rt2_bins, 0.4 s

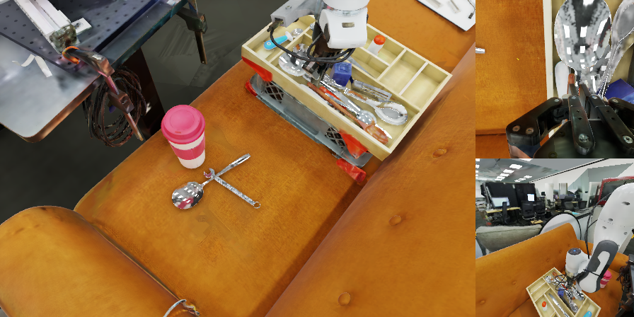R 503 201 168, 1 2 -100, 21 98 2, 9. Camera 611 -325 730, -25 38 -89, 85 53 -1

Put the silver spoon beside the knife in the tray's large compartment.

0 128 128 120 129 127 128 255
